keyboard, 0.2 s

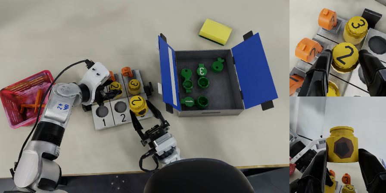R -11 523 204, -51 -47 72, 85 -13 52, 40. L -93 616 312, 62 62 48, 63 -3 -77, 31. Camera 682, 0 91 41, 100 0 0

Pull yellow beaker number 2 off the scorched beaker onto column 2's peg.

R> x40 L> f1 x31
